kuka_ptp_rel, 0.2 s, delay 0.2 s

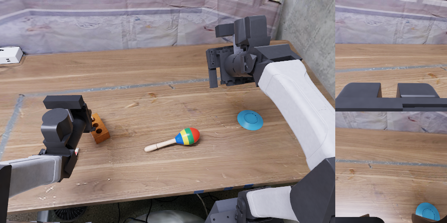R joints 1 72 72 -42 0 -1, 335 -244 223, 74 1 -68, 3 -100 2, 74. L joints -11 79 22 46 0 -3, 376 174 106, 96 -19 -19, -18 -98 5, 1. Camera -128 2 699, 62 -11 -78, -16 -99 1

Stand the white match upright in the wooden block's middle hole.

L: PTP_REL {A1 0.02, A2 0.68, A3 -0.40, A4 0.96, A5 0.03, A6 -0.04}
L: GRIP(0.0)
